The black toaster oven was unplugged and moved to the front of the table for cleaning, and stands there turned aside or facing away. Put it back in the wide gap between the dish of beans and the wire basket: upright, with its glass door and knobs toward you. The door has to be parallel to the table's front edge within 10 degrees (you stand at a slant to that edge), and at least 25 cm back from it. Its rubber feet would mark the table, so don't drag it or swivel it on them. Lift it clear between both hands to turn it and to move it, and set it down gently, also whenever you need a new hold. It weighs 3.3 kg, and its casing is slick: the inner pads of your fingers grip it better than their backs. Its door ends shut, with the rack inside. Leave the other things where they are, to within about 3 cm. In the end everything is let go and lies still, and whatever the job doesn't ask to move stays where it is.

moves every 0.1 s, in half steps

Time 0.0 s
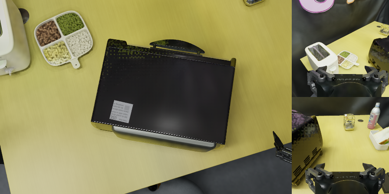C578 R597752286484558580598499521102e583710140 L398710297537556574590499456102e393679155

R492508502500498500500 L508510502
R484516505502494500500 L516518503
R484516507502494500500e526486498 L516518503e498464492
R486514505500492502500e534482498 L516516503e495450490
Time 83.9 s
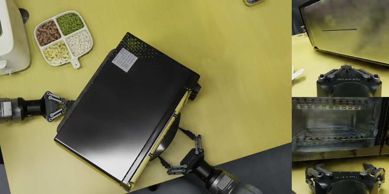C578 R514785280428528564567501575102e632711194 L456784306594531515510517402000e385714216

R523506509 L485492491
R523506511 L485494489500496502500
R525504511 L483494485498494502500
R527504514500498498500 L481492483498494500500
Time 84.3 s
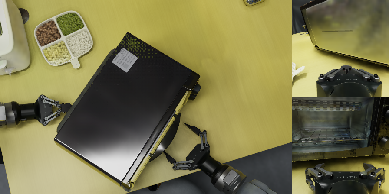C578 R518784284428528564566501575102e634709195 L452783304593532518513517402000e382710213

R527506512e504492496 L483490487498494500500
R529506514e504492496 L481492485498496502500
R525508509 L485492489498496500500
R523508509 L487494489498494500500e500498474
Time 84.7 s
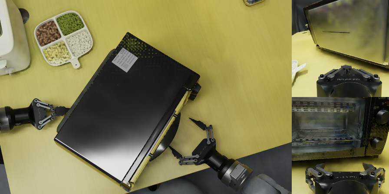C578 R523783287428528563566500575102e635708195 L448782302592533521517515403000e380706209

R525504513500498498500 L487496487498492502500e502498468
R527504514 L489496487498492500500
R529506514500498498500 L489496487498492500500
R527504514500496500500 L485496487496492500500
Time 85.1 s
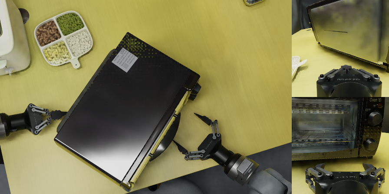C578 R527782291427527563565500576102e636706196 L445781299590535526523514404000e379705203

R529506516 L485494487496494500500e502494472
R529506514500498498500 L485496487498494502500e506500468
R527504512502496498500 L489496487498492500500
R527504514 L491496487496492500500
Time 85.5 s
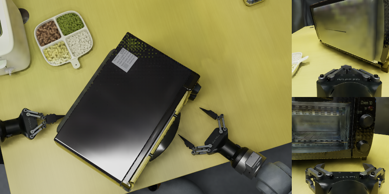C578 R531781295425525561563499577102e637705198 L442781296588537530527512405000e379703198

R529506516500496498500 L489496487496492500500
R527504516500494498500 L489496487498492500500e506498470
R529504518502496496500 L487498487498492500500e510502467
R527504516502496498500 L491498487498492500500
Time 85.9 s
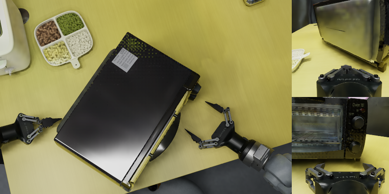C578 R535780298423524559560497580102e638704200 L439780294586538534533510406000e380701192

R527504514500494498500e498502500 L489498487496492500500
R529504518502494498500e498504500 L491498485496492500500
R527504518502494498500 L491500485496490500500
R525508516502492498500 L491500483498490500500e514500465
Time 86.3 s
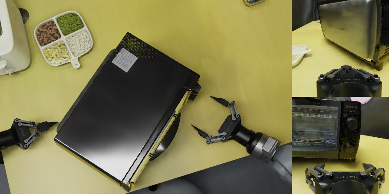C578 R540779302420523555556495583102e638704201 L436780291583540539539508408000e380698187

R525502520502492498500 L491498483498492500500e516502465
R525504520502492498500 L491498483496492500500
R525502518502492498500 L489498485496492500500
R523504517502494498500 L491500487498492500500
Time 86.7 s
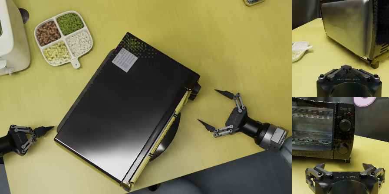C578 R544778306417522551551493586102e637705205 L434780288581542542544507410000e382697181

R521504517502490498489e493514508 L491500483498490500514
R517504519502486496489e489520513 L491502477496488500508
R524502527504488496492 L490502473496488500505
R522502525504488496500 L488500475496488500500
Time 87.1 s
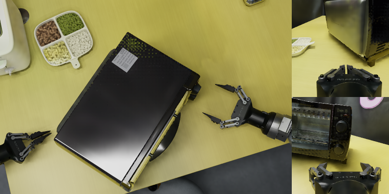C578 R546777310412522543542489590092e635708208 L431780284577543548551505414006e384694175

R519504521502490498500 L491500479496488500500
R513504517502490498479 L495502476496488500522
R511506515502488496479 L496502472496488500522
R509506515504486494485 L496502470496488500516
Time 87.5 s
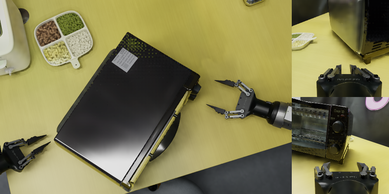C578 R548776314409522536533485593073e634711214 L429781279572546553558503418025e387691168

R509506517504488496500e481522523 L496502472496488500505
R509508513502490496500e481524517 L497502476498490500500
R505506514500490496474 L503502476498490500535
R503506514502490496474 L508502473498488502535
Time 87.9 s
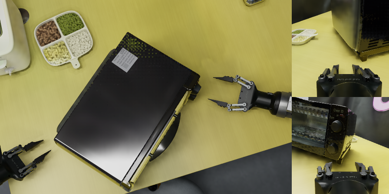C578 R549775317407523528524482595057e630714219 L429782274567547557564502423046e391688161

R501506514502490496482 L512504471496488500525
R500510508500488494500 L512502471498488500508
R501508510502488494500 L510502473498488502500
R500508508502492496500e481518517 L509500479498492500500
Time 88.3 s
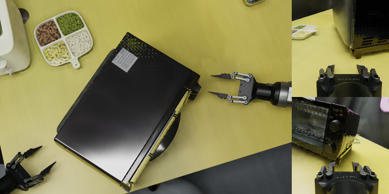C578 R548775320405525521516479596046e628716225 L431783268562550561570501428062e397685154

R498510504500492496475e479520515 L513498485498494500528
R494510506500492498475 L517502483498494500528
R495510510502490496483 L525502478498494500519e534498472
R493508510502490496500 L525502478500492500505e536498472
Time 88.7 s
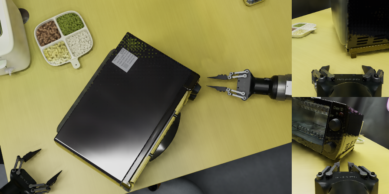C578 R547776322405526515509476597022e624719230 L434783265559551563573501431089e401684149

R493508508500490496500 L525500480500492500500
R492510506500490496500 L525502480498492500500
R489512509502490494485 L525502484498494498510
R483514509502490494485 L529502484500496498510
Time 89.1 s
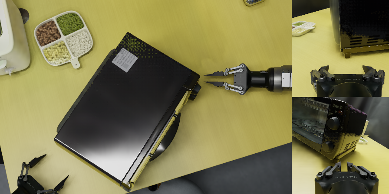C578 R544776324405529509501474596012e621719236 L438784261556552565576501435095e406682145

R478512507502490496490 L527502486500496500508
R480514507500490496500 L529500486
R482514507500490494500 L529500488498496500500
R481514509502490494500e486490539 L529500486498494500500
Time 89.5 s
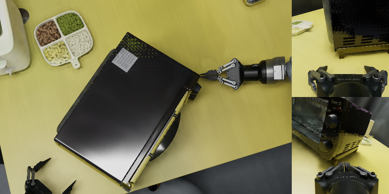C578 R539777327405531502493471596003e617720243 L443784258553553566577501437100e410681142

R478514505502492496496e490490535 L529498488
R478516505500494496500 L527500490
R478516503498494496500 L526500492
R476514505 L527500490500496498500
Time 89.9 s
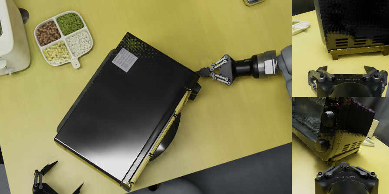C578 R534779329406533498488470595000e614719248 L448784257553553567578501437100e414681140

R476516503500496498500 L528500492
R476518503500496498500 L528500492
R478516503498496496500 L524500493
R488512503e495490518 L516500493
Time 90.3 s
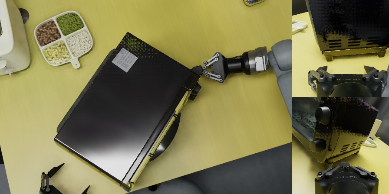C578 R529780330406534496485469594000e610719252 L453784255552553567579501438100e416680139

R490512501e499490514 L514498495
R490516499 L516498497e494490500
R488514499498498498500 L520500497500498500500e492490500
R486512499 L520500495
